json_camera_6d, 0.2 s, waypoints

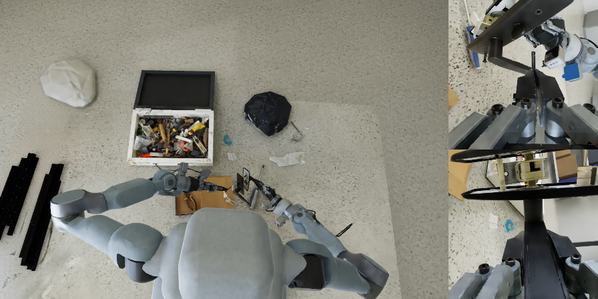R 160 163 1343, -67 -59 46, -3 -59 -81, 22. L 9 185 1234, 88 19 44, 45 0 -89, 2. Camera 1502, 1 -31 -95
{"right": {"position": [0.160, 0.163, 1.343], "rotation": [-0.743, 0.554, -0.376, -0.031, -0.589, -0.807], "gripper": 0.022}, "left": {"position": [0.009, 0.185, 1.234], "rotation": [0.170, -0.982, 0.083, 0.452, 0.003, -0.892], "gripper": 0.002}}

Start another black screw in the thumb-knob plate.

{"right": {"position": [0.155, 0.166, 1.343], "rotation": [-0.738, 0.558, -0.380, -0.031, -0.590, -0.807], "gripper": 0.000}, "left": {"position": [0.037, 0.167, 1.242], "rotation": [0.170, -0.982, 0.079, 0.442, 0.004, -0.897], "gripper": 0.000}}
